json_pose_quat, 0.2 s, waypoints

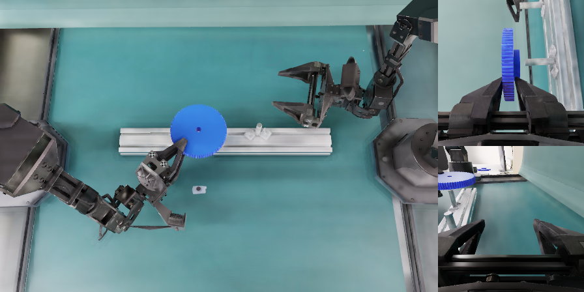R 164 -138 79, 20 98 1, 98 -20 2, 73. L 15 84 108, 76 -64 -1, 2 4 -100, 15. Camera -282 9 943, 33 0 -94, -1 -100 0
{"right": {"position": [0.164, -0.138, 0.079], "rotation": [0.445, -0.541, -0.448, -0.555], "gripper": 0.073}, "left": {"position": [0.015, 0.084, 0.108], "rotation": [0.311, -0.286, 0.651, -0.631], "gripper": 0.015}}

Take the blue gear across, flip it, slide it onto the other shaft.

{"right": {"position": [0.160, -0.144, 0.076], "rotation": [0.449, -0.547, -0.448, -0.546], "gripper": 0.074}, "left": {"position": [0.012, 0.083, 0.110], "rotation": [0.303, -0.291, 0.645, -0.638], "gripper": 0.000}}
